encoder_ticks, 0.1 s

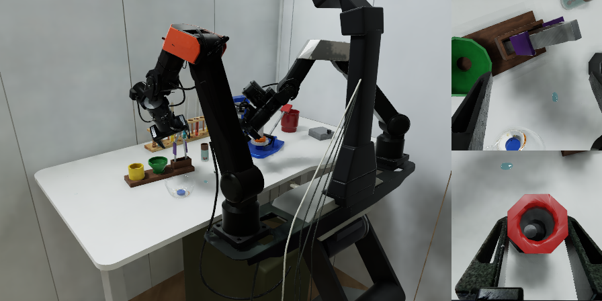R joints 53 130 -72 -14 11 -17, 292 116 91, 22 69 -68, 95 -30 0, 42. L joints 6 110 -62 16 -32 21, 373 276 121, 35 -49 -80, -42 -84 33, 77. Camera -496 756 501, 73 -57 -39, -61 -79 0
2648,3523,1224,1886,2177,1849,42,2117,3305,1337,2236,1679,2281,77

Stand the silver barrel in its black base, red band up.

2648,3524,1223,1886,2177,1849,30,2139,3320,1360,2178,1717,2367,78
